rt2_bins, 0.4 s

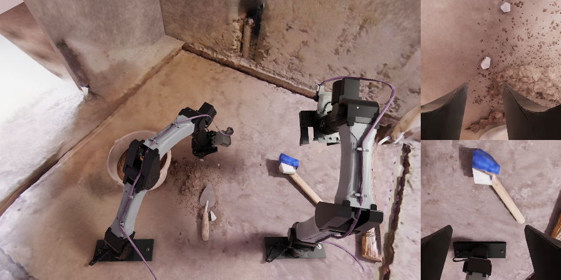R 272 -352 303, 44 0 -90, 0 -100 0, 87. L 376 28 70, 0 -29 -96, -100 0 0, 41. Camera -161 -7 965, 56 0 -83, -1 -100 -1

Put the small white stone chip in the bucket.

0 128 128 128 128 128 128 0 128 127 122 128 127 126 149
